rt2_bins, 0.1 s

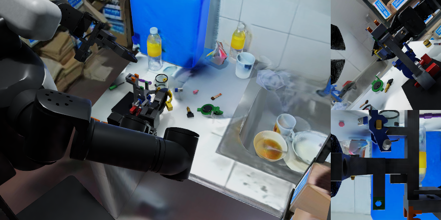R 491 -70 127, 93 37 1, 0 -1 100, 18. L 481 90 191, 18 -95 -26, 66 31 -68, 13. Camera -143 -708 1068, 46 46 -76, 71 -70 0

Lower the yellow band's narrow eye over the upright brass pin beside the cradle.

0 128 128 129 129 128 126 170 128 128 128 128 128 128 221
